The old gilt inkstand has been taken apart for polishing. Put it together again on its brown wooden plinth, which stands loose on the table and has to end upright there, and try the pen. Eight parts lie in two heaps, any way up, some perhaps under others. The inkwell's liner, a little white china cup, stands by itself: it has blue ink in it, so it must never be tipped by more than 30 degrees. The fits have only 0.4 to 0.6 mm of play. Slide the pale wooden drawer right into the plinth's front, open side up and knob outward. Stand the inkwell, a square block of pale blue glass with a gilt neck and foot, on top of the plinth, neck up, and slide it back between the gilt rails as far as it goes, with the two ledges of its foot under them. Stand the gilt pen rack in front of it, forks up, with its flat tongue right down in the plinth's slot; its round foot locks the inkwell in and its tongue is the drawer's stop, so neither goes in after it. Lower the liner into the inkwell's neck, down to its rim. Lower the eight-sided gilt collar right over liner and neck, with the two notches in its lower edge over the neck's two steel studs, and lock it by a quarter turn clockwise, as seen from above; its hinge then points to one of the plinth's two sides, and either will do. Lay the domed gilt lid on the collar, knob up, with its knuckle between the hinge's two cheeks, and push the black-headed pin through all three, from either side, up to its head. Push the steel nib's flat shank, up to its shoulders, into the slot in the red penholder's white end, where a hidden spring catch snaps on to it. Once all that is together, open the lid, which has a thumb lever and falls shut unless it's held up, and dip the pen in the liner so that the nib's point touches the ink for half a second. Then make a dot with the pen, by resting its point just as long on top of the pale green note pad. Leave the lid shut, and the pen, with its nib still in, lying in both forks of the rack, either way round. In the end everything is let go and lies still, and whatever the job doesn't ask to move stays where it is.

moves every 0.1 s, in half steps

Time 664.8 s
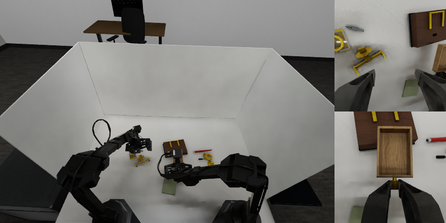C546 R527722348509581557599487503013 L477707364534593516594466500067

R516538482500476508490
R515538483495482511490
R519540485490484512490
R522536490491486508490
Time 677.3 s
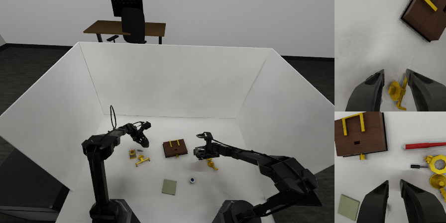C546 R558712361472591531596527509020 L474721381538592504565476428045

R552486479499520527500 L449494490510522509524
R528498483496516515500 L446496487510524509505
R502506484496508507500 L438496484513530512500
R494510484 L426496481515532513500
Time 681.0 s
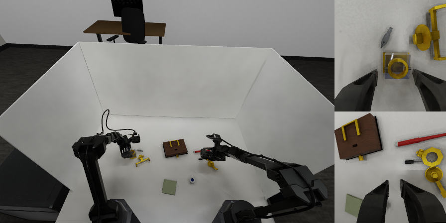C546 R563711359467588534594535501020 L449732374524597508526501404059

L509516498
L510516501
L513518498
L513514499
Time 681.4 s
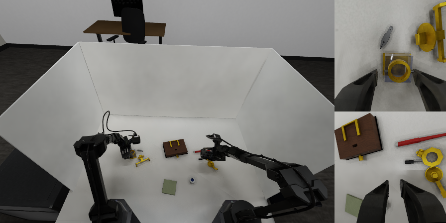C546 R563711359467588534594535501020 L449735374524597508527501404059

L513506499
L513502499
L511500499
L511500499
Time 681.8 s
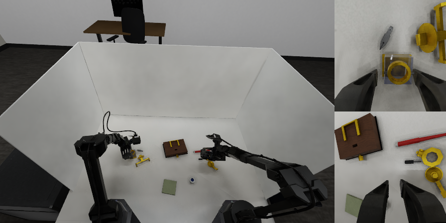C546 R563711359467588534594535501020 L449736374524597508527501404059

L510498501
L509500498
L504500499
hold
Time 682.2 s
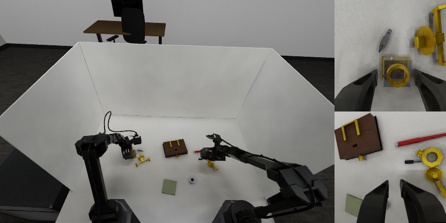C546 R563711359467588534594535501020 L450736374524597507526501403059

hold
hold
L500500500500500500472
L499498502500500500472
L500500500500500500483
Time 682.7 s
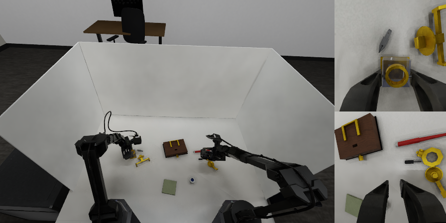C546 R563711359467588534594535501020 L451736374524597507526501403044

L499500502502500501488
L500500500500500500488
L500498500500500500488
L500474500
L498452499
L499426504
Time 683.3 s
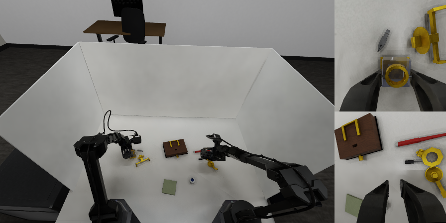C546 R563711359467588534594535501020 L451732373524597506525500403044

L498416506
L498440508
L499466510
L499484510
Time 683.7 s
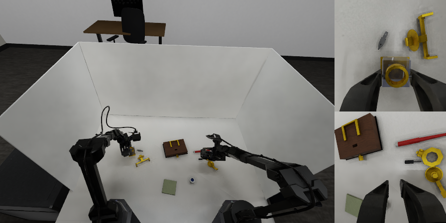C546 R563711359467588534594535501020 L451725373524597506525499403044

L499484512
L499486510
L499486510
L499488510
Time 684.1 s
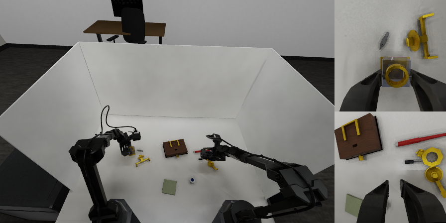C546 R563711359467588534594535501020 L451724374524597507525500403044

L500494506
hold
hold
hold
L524492503500484500490
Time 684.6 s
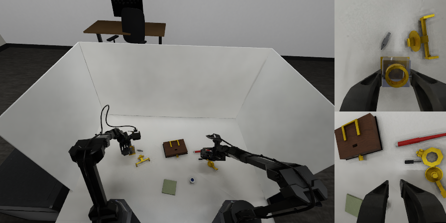C546 R563711359467588534594535501020 L451723374524597508527501404044

L549486503500468500490
L566486502502462501490
L569488497500462500490
L566492496500460500490
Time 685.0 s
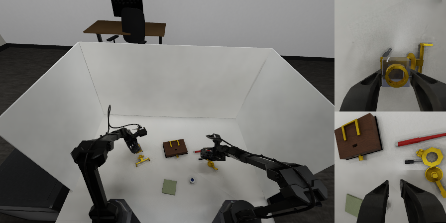C546 R563711359467588534594535501020 L462719376522597514551501414044

L563494497500460500490
L565494500499460502490
L565496498499462502490
L565496500501462502490
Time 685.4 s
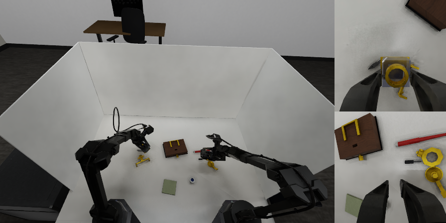C546 R563711359467588534594535501020 L474718376517597518573500431044

L565494506502462501490
L564494508504462501490
L564494510503462503490
L566498510501464502490
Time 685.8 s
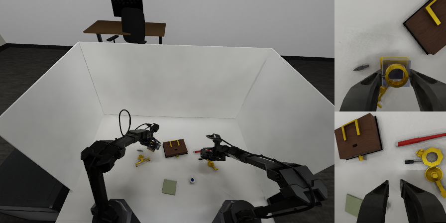C546 R563711359467588534594535501020 L486716377512597523589500454044

L564504508501464502490
L563508505499462504490
L565508506499464504490
L565510506499464504490
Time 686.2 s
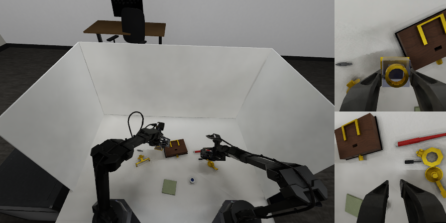C546 R563711359467588534594535501020 L498715378506597524598499479044

L564510508501462504490
L562510507501462504490
L564512508501464504490
L562512507501462504490
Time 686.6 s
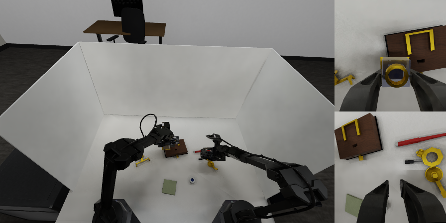C546 R563711359467588534594535501020 L509716379499597525600499506044

L562512507501462504490
L540510505501478502490
L536510506501482504490
L533510509499478502490
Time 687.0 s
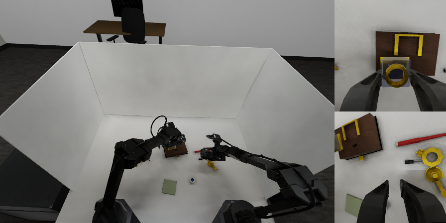C546 R563711359467588534594535501020 L518716379494597524597500525044

L534514505499478504490
L526510503501486502490
L516516502501492502490
L510522503
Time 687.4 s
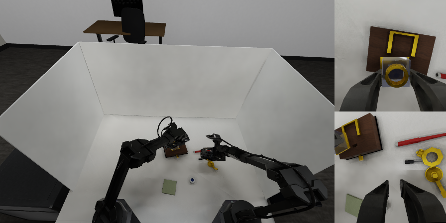C546 R563711359467588534594535501020 L522718379492597523594500534044

L505524505501496504490
L505524505
L507520504501498502490
L508522502501496502490
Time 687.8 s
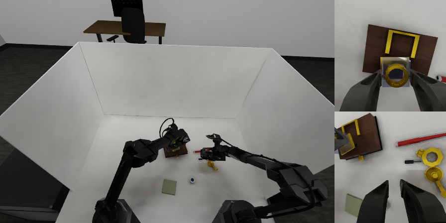C546 R563711359467588534594535501020 L524720380491597523593500537044

L505518504
L503514503
L501508502
L499508502
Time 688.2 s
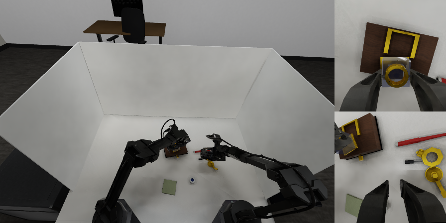C546 R563711359467588534594535501020 L524722380490597523592500539044

L499506504
L499506502
L499504502
L498504501
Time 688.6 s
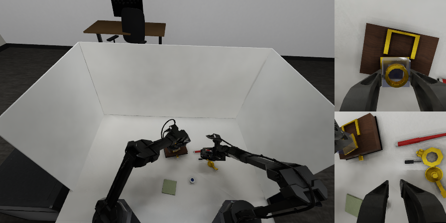C546 R563711359467588534594535501020 L524722380490597523593501538044

hold
hold
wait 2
R492504514490508507480 L502506501
R485508529477516514480 L506510500
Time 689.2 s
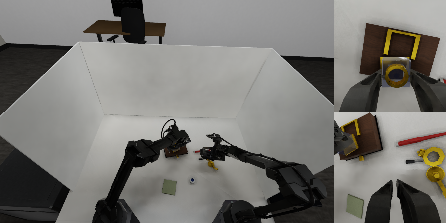C546 R562712360465588531593537497004 L524723380489597523593501538044

R480512542472520519493 L504514499
R481512546471522521500 L502514499
R480512548471522521500 L501516498
R479510550470522518500 L501518498
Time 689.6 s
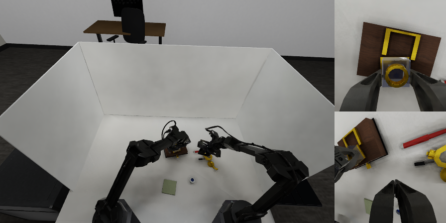C546 R558714367458588520586546478000 L525725380490597523593501538044

R479510550470522518500 L499512498
R478510550470522518500 L499506496
R477510552470520518500 L499504498
R477510552469520520500 L499504496
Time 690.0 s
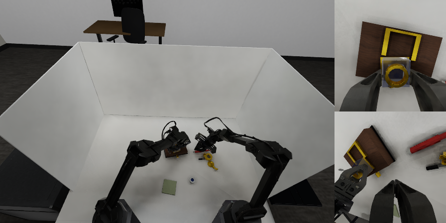C546 R553717375450586509576549458000 L525726380490597523593501538044

R478508556469520520500 L499504496
R476508556470520518500 L499502498
R475508557470518518500 L497502497
R473508559470516518500 L499502498
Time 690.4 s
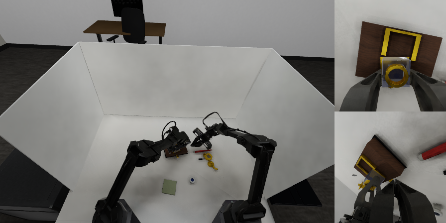C546 R549720384441581498565546440000 L525726380490597523593501538044

R472506561467516520500
R474508563468516518500
R471508558470512517500 L499504498
R471508550477508514500 L501500498
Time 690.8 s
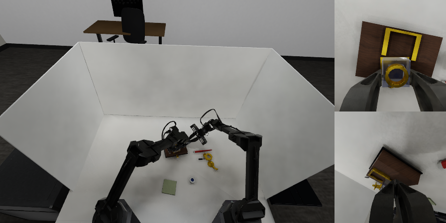C546 R543723393433573487555538426000 L525726380490597523593501538044

R475504543482506512500
R484498529491504508500
R487498517
R485502510
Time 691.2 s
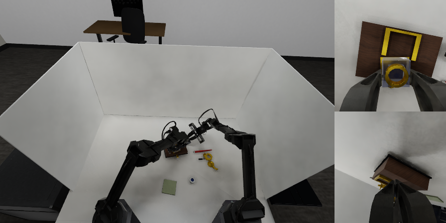C546 R541726397430569484552535422000 L525726380490597523593501538044

R483504510
R481502509
R483498508
R491496508
